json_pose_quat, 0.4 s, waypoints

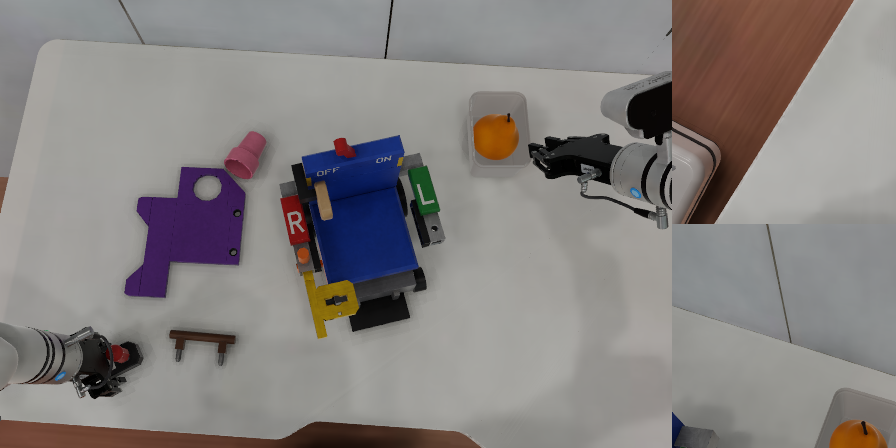R 489 -235 189, 51 37 -78, 44 -89 -13, 20. L 232 327 34, 5 -8 -100, 88 47 0, 47. Camera 160 18 920, 30 1 -95, 2 -100 0
{"right": {"position": [0.489, -0.235, 0.189], "rotation": [0.135, -0.923, -0.191, -0.305], "gripper": 0.020}, "left": {"position": [0.232, 0.327, 0.034], "rotation": [0.039, 0.512, 0.858, -0.022], "gripper": 0.047}}

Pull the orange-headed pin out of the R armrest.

{"right": {"position": [0.435, -0.141, 0.195], "rotation": [0.239, -0.846, -0.319, -0.355]}, "left": {"position": [0.231, 0.356, 0.090], "rotation": [0.039, 0.513, 0.857, -0.022]}}
